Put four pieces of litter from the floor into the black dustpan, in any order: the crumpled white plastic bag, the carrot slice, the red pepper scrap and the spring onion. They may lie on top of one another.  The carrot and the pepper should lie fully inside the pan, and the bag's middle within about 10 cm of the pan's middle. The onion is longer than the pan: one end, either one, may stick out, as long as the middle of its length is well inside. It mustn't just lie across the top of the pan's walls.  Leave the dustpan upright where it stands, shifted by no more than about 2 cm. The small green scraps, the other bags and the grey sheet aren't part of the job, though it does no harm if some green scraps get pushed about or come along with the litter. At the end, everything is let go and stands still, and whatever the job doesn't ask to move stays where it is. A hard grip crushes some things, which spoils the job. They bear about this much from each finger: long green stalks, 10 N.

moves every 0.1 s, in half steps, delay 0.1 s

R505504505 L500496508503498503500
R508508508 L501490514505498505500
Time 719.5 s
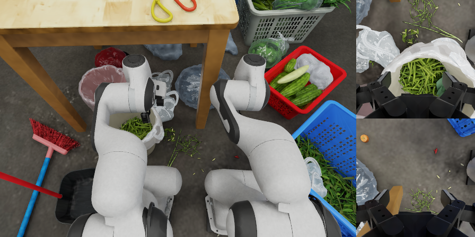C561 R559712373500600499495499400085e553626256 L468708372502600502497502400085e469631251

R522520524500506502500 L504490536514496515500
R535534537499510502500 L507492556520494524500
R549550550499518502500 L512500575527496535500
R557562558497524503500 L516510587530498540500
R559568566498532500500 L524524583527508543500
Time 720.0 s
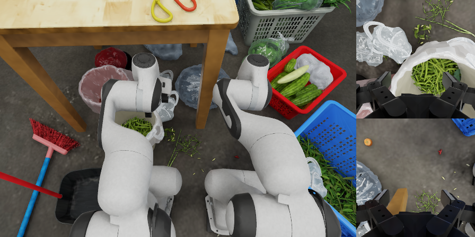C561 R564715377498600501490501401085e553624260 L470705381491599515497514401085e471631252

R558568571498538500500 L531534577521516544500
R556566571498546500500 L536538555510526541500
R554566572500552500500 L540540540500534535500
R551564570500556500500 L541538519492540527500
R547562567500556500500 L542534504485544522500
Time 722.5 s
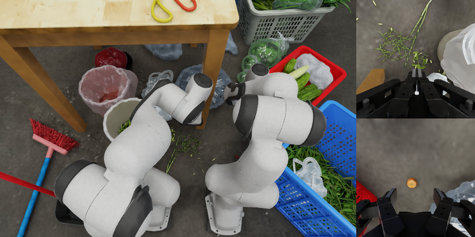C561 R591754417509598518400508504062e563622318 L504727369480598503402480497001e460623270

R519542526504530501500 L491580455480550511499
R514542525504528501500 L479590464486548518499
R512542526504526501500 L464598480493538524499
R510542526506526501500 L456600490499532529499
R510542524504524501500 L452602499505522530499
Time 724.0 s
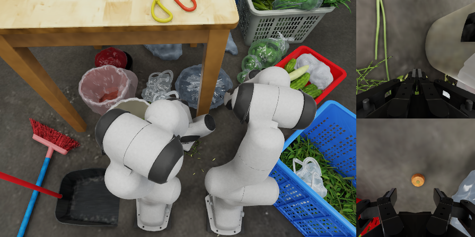C561 R596767424513597521407504538062e565629333 L489766364449585513421447531001e477618300

R504520509 L501532506
R506520507 L501532504
R506520507 L500532502500498502499
R504520507 L502530501
R502518508 L504524501
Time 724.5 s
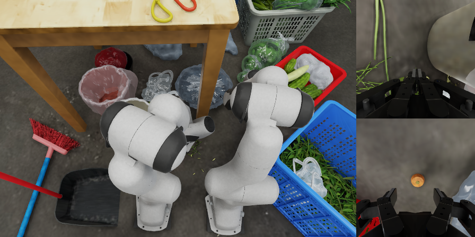C561 R596768424513597521407504538062e565630334 L488769365448584514421446530001e479619305

R501516506e488510519 L504520501
R501514506 L502516501
R501514506 L502512501
R501514506 L502512501
R503512505 L502510501
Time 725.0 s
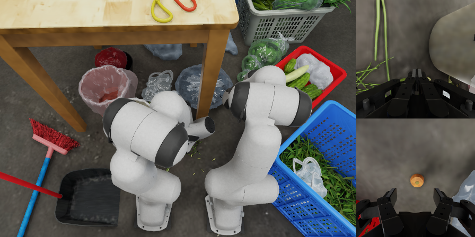C561 R596769425513597521408504538062e564630335 L488771365447584514422446530001e480619308

R505510503 L502510500
R502504501 L502508500
L500504500
hold
hold
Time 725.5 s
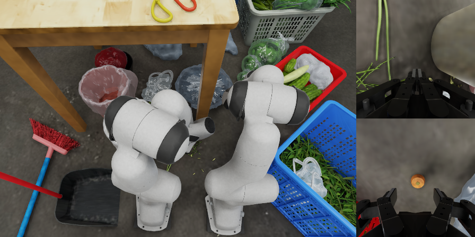C561 R596770425514597521408505538062e563631337 L488772365447584513421446529001e481619310

hold
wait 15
R499502496
hold
hold
hold
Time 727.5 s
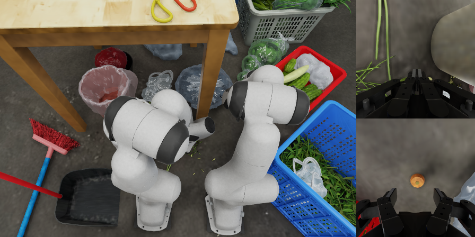C561 R596770425513597521407505538062e563631337 L489772365447584514421446529001e481619310

hold
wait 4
R498508499502502500500 L503520503501500498524
R498516499 L504540507501502496524
R496534499505506497500 L503550505501500496521
R495550503507508496500 L502558500497496497512
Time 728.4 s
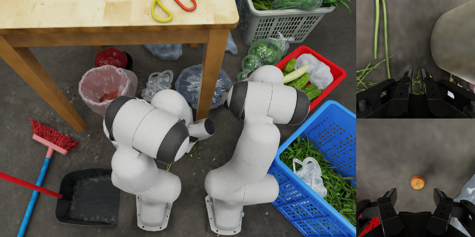C561 R596771424513597521408505538062e563631337 L488773366448584517422445531017e481620311

R496562507507506494500 L503554497495494497500
R497568513505504495500 L509546502497494497500
R502562516503504495500 L515538505497494497500
R507554519503504497500e484542555 L520532506500494498500
R509538522 L526528504500494498500
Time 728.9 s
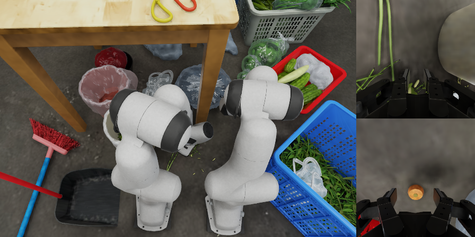C561 R595778423515596522409505541062e562634341 L488778364449584516422446531025e482621318

R510526524 L531524501
R508518527503498495500 L546522493
R510514524503496495500 L556520487
R509514522503496495460 L563518481
R509514520503498495460 L565516479498496499500
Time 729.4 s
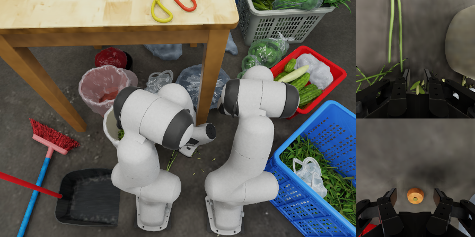C561 R595780423515596523409504542060e561636344 L493780364450585517421447531025e484622320

R508516517501498496460 L563514479495500497500
R505514513501498498460 L561514479495502495500
R502508508500500498460 L561514479492508492500
R501502504500500500468 L563514479489514488500
R500502498500500500471 L563514479484518485500
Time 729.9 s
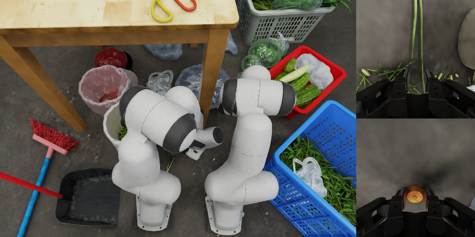C561 R596782426517596524409505541029e560638346 L503780360453587518421450536025e486622319

R499502496500500500471 L566516476483522481500
R499502496498500500471 L566514474481524482500
R499502496 L565514470481524482500
R499502496 L561512469484520485500
R499502496 L558510468485516487500
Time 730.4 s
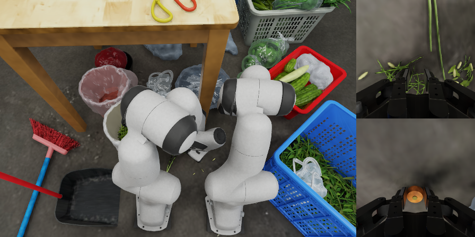C561 R596782426517596524409505541029e560639347 L513781357465592518423461551025e487622318

R499502496 L549510472488510493500
R499502496 L542508476491506496500
R499502496 L525500484493502497500
R499502496 L513490493493500497500
R499502496 L506478499494498499500
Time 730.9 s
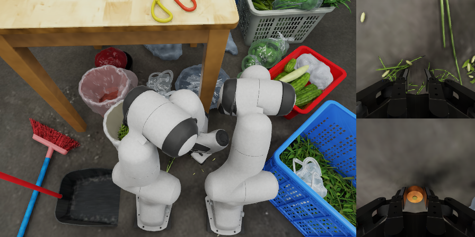C561 R596782426517596524409505541029e560639347 L519781354470594517426466557025e488622317

R499502496 L502468501
R499502496 L501472498495500497521
R499502496 L499478494495502495521
R499502496 L501484485488506491518
R499502496 L505488476482508484509
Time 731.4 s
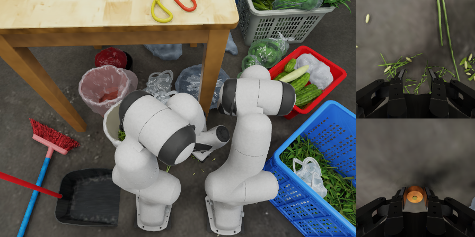C561 R596782426517596524409505541029e560639347 L520778354471595514425468558037e486621313

R499502496 L506490474477508483500
R499502496 L504490472475508481500
R499502496 L503492470474510484500
R499502496 L503494469470510487500
R499502496 L500500465468510493500
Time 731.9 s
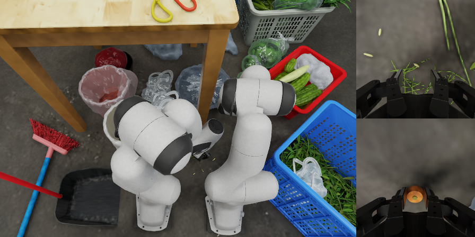C561 R596782426517596524409505541029e560639347 L521776350480598502426484565046e484619307

R499502496 L496504466465508500500
R499502496 L497506468466506506500
R499502496 L503506477473504506500
R499502496 L508508482473502508500
R499502496 L508514480474502512500
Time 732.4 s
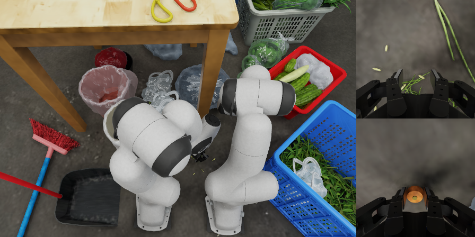C561 R596782426517596524409505541029e560639347 L518775344480597486430495571046e484619306

R499502496 L508518480473500515500
R499502496 L508522480473500517500
R499502496 L509520486476500512500
R499502496 L511516493483500508500
R499502496 L512514497489500505500
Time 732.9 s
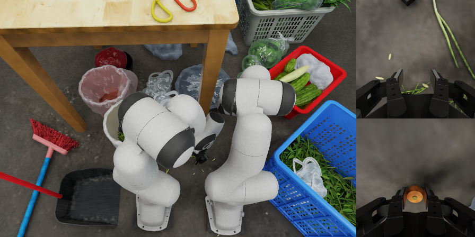C561 R596782426517596524409505541029e560639347 L517777341473593476430498572046e486620311

R499502496 L510510500491500504500
R499502496 L508508500493500504500
R499502496 L508508500493500504500
R499502496 L506508501494500501500
R499502496 L506506501
